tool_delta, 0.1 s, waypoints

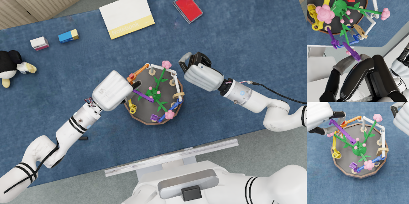R 134 713 225, -12 64 76, -98 -18 0, 21, tips -20 102 114, -37 122 138, -30 83 79, -44 83 63, -60 81 54. L -58 721 110, 68 73 -5, 57 -48 67, 8, tips 15 101 114, 41 111 136, 32 81 77, 43 81 61, 56 86 48. Camera 1008, 0 99 10, 100 0 0

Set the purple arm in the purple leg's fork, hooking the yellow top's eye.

R500500500500500499507t500500500i500499500 L498454541480489503492t500500500
